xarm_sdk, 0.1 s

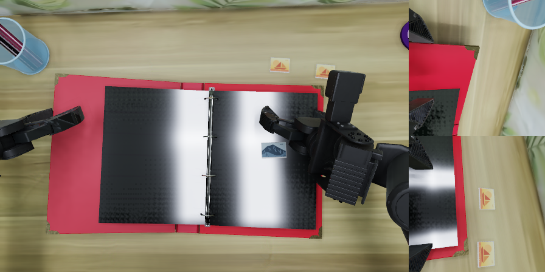R 399 -159 14, 45 18 -88, -5 -97 -22, 102. L 391 290 76, 43 -43 -80, -2 -89 46, 82. Camera 308 -8 720, 6 4 -100, 0 -100 -4
right.set_servo_cartesian([398.8, -159.0, 14.1, -165.9, -25.2, -8.9])
right.set_gripper_position(802)
left.set_servo_cartesian([391.4, 290.1, 76.5, 149.9, -22.7, 11.5])
left.set_gripper_position(642)

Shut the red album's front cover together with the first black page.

right.set_servo_cartesian([397.8, -154.4, 16.0, -164.4, -25.1, -8.9])
right.set_gripper_position(784)
left.set_servo_cartesian([390.7, 277.7, 108.1, 146.1, -21.9, 12.1])
left.set_gripper_position(628)
